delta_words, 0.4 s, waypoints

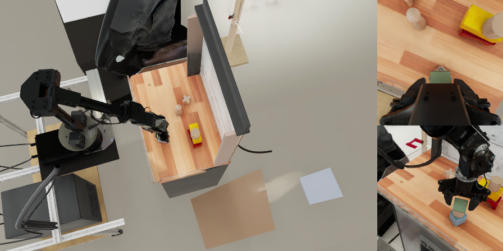R -89 1019 305, 14 99 10, 63 -1 -78, 42. Camera 1095, 0 95 31, 100 0 0

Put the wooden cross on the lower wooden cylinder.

R right 5 up 17 away 6 tipnear 1 ccw 4 tipleft 1 open 14
